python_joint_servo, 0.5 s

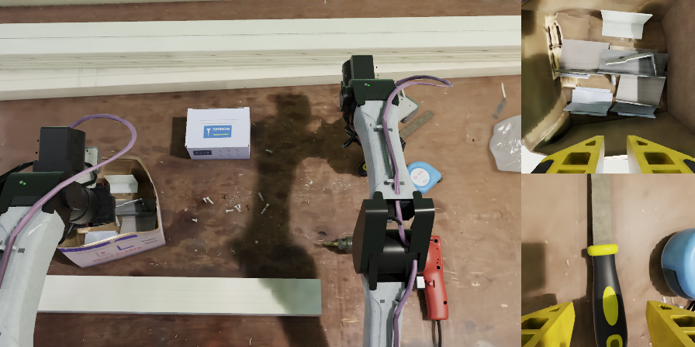R joints -1 143 128 -72 24 48, 496 -305 57, 6 -41 -91, -77 -60 22, 47. L joints -1 95 81 -63 -2 -7, 346 230 153, 22 3 -98, 11 -99 -1, 15. Camera 78 -48 995, 36 -1 -93, -3 -100 0
right.servo_j([-0.013, 2.490, 2.241, -1.249, 0.419, 0.835])
right.gripper.move(0.047)
left.servo_j([-0.014, 1.660, 1.409, -1.105, -0.031, -0.115])
left.gripper.move(0.015)

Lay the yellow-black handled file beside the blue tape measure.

right.servo_j([0.010, 2.449, 2.287, -1.302, 0.446, 0.869])
right.gripper.move(0.048)
